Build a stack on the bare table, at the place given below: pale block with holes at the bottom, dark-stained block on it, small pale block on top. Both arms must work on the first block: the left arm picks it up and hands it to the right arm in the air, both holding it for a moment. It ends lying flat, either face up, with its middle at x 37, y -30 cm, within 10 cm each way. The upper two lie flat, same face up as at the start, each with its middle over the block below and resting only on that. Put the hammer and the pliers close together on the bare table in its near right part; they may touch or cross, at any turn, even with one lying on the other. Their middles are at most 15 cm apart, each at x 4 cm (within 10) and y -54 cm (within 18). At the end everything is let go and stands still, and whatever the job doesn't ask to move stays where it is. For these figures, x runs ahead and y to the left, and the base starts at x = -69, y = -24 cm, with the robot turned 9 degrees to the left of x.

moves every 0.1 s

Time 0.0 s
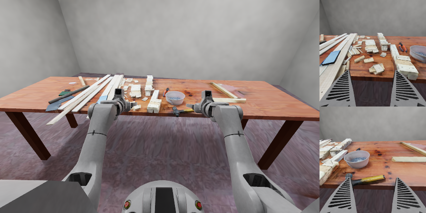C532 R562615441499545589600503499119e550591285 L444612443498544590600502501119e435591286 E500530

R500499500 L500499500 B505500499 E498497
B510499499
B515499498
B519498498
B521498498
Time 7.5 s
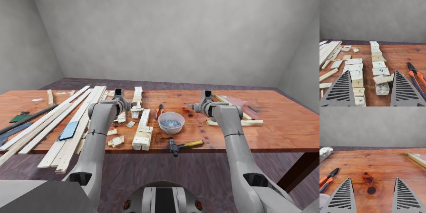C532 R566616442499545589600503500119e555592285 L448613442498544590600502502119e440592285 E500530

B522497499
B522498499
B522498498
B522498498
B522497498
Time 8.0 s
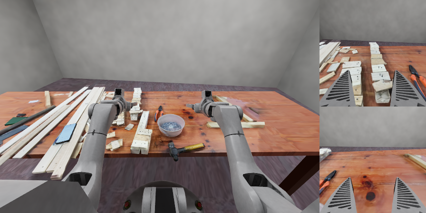C532 R563617440499545589600503500119e552593284 L445614440498544590600502502119e437593284 E500530

B522497498
B522497498
B522497498
B522497499
B522497498
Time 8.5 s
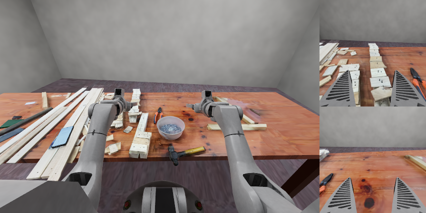C532 R560618442499545589600503499119e548593286 L442615443498544590600502501119e433594286 E500530

B522497498
B522497498
B522497498
B521497499
B521497499
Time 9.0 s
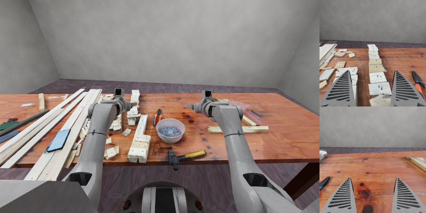C531 R564619446499545589600503500119e552594290 L445616447498544590600502501119e437595290 E500530

B521497498
B522497498
B522497498
B522498498
B522498498
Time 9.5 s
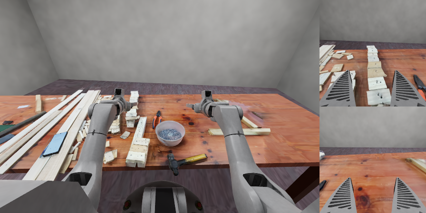C531 R562614442499545589600503500119e551589286 L444611443498544590600502501119e435590286 E500530

B522498498
B522497498
B522497499
B522497499
B522497498
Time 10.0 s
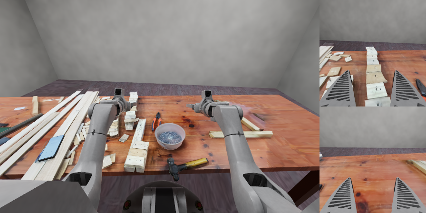C532 R563612443499545589600503499119e551588286 L445609444498544590600502501119e436588287 E500530

B517498498
B512498499
B507498500
hold
hold
